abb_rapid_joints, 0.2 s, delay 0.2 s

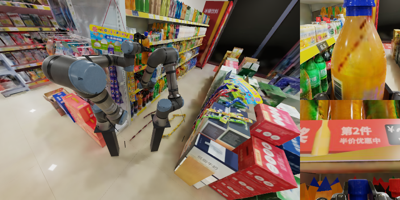R joints -66 -120 -124 -91 248 -170, 611 -19 797, 62 68 40, 74 -67 0, 32. L joints -116 -68 -122 -1 86 1, 390 -114 1139, 84 -50 -19, -51 -86 0, 69. Camera -576 3 1346, 75 -17 -63, -14 -99 9
T_ROB_R: MoveAbsJ [-66.4,-120.1,-123.8,-90.9,247.8,-170.1], vmax, fine, tool0;
T_ROB_R: g_MoveTo 31.9;
T_ROB_L: MoveAbsJ [-116.3,-68.4,-121.6,-1.1,85.6,0.7], vmax, fine, tool0;
T_ROB_L: g_MoveTo 68.9;

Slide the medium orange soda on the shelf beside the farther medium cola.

T_ROB_R: MoveAbsJ [-66.4,-120.2,-123.7,-90.6,247.8,-170.1], vmax, fine, tool0;
T_ROB_R: g_MoveTo 50.0;
T_ROB_L: g_MoveTo 29.1;
